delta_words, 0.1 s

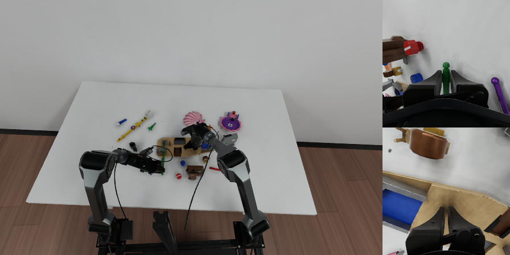R 46 1027 580, -7 99 13, -87 0 -48, 4. L -128 1029 444, 70 72 2, -72 70 0, 12. Camera 1053, 2 82 57, 100 -3 0

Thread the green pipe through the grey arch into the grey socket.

R right 1 down 4 tipright 1 close 1 L left 1 down 3 tipnear 1 ccw 1 close 7
